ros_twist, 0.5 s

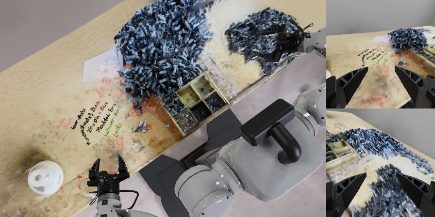R 303 -369 139, 65 45 -62, 67 -72 18, 80. L 260 405 144, 76 -33 -56, -37 -93 4, 80. Camera 111 250 1176, 18 -12 -98, -57 -82 -1

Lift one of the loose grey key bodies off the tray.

right_twist: {linear: {x: 0.086, y: 0.186, z: -0.007}, angular: {x: -0.45, y: -0.21, z: 1.12}}
right_gripper: {position: 0.080}
left_twist: {linear: {x: 0.000, y: 0.000, z: 0.000}, angular: {x: 0.00, y: 0.00, z: 0.00}}
left_gripper: {position: 0.080}
